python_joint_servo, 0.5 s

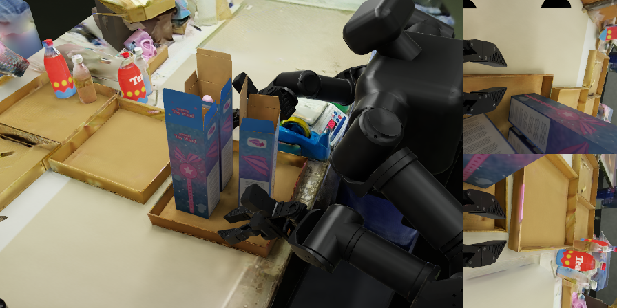R joints -20 -25 39 -119 -66 48 -62, 506 -53 92, 78 10 -62, 16 -99 5, 41. L joints 67 20 26 -159 53 33 22, 277 285 95, 76 0 -65, 14 -98 16, 40. Camera -105 940 1015, 37 -65 -67, -87 -49 0
right.servo_j([-0.352, -0.441, 0.674, -2.083, -1.148, 0.831, -1.078])
right.gripper.move(0.041)
left.servo_j([1.169, 0.358, 0.449, -2.770, 0.921, 0.574, 0.389])
left.gripper.move(0.040)

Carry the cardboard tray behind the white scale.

right.servo_j([-0.348, -0.408, 0.669, -2.000, -1.167, 0.852, -1.075])
right.gripper.move(0.028)
left.servo_j([1.075, 0.399, 0.326, -2.650, 0.852, 0.532, 0.403])
left.gripper.move(0.028)
